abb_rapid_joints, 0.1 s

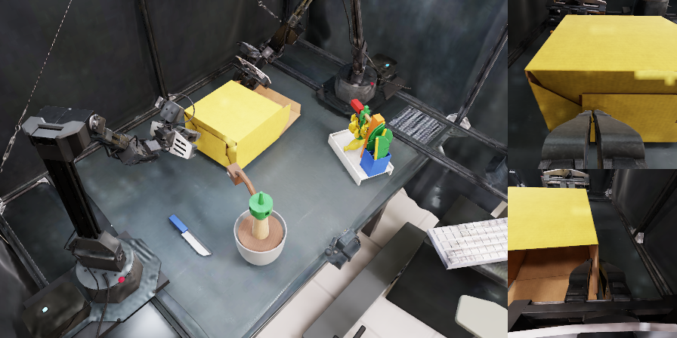R joints -63 16 46 -76 -58 27, 253 -145 70, 2 92 -39, 100 -1 4, 3. L joints 37 8 50 -134 37 155, 176 66 90, 9 -89 -45, -99 -11 1, 0. Camera -510 512 918, 45 -44 -78, -71 -71 0
T_ROB_R: MoveAbsJ [-62.8,15.6,46.4,-76.1,-57.9,27.0], vmax, fine, tool0;
T_ROB_R: g_MoveTo 3.3;
T_ROB_L: MoveAbsJ [37.0,8.2,50.1,-133.8,36.5,155.2], vmax, fine, tool0;
T_ROB_L: g_MoveTo 0.0;

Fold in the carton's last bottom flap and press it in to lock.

T_ROB_R: MoveAbsJ [-62.1,15.8,46.5,-75.4,-58.0,26.5], vmax, fine, tool0;
T_ROB_R: g_MoveTo 0.0;
T_ROB_L: MoveAbsJ [35.2,9.6,47.6,-135.3,36.2,155.9], vmax, fine, tool0;
